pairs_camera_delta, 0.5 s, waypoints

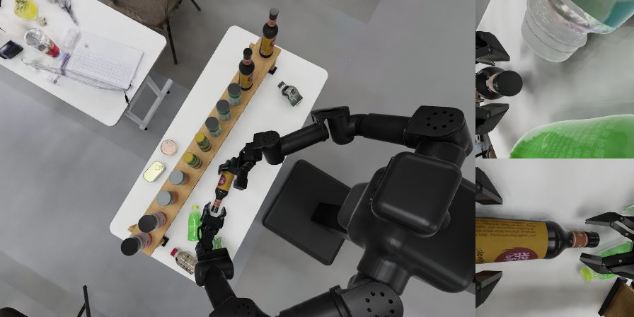R -46 84 1095, -48 47 74, -87 -38 -32, 86. L -98 220 1063, 15 -59 80, -93 -36 -9, 59. Camera 1124, 0 -14 -99

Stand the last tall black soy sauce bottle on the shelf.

R: position x=-3 y=-1 z=+1 rotation rx=+0.6 ry=-0.3 rz=-0.2 grip=-48 | L: position x=-1 y=-3 z=+2 rotation rx=+0.1 ry=-0.5 rz=+0.1 grip=-51
